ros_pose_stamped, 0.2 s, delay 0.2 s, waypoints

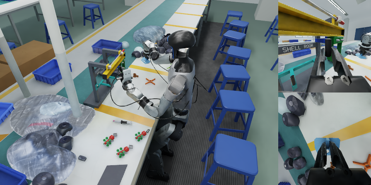R 300 -424 106, 7 -41 -91, -82 49 -29, 8. L 375 -6 233, 64 -69 33, -73 -68 -1, 14. Camera -34 966 893, 22 -75 -63, -96 -28 0
right_pose: {position: {x: 0.3002, y: -0.4236, z: 0.1061}, orientation: {x: 0.460, y: -0.862, z: 0.203, w: 0.067}}
right_gripper: {position: 0.0078}
left_pose: {position: {x: 0.3748, y: -0.0058, z: 0.2326}, orientation: {x: 0.530, y: -0.235, z: 0.749, w: 0.320}}
left_gripper: {position: 0.0138}

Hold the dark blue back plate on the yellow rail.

right_pose: {position: {x: 0.2702, y: -0.4786, z: 0.2127}, orientation: {x: 0.413, y: -0.827, z: 0.357, w: 0.137}}
right_gripper: {position: 0.0000}
left_pose: {position: {x: 0.3748, y: -0.0051, z: 0.2325}, orientation: {x: 0.531, y: -0.238, z: 0.748, w: 0.319}}
left_gripper: {position: 0.0000}
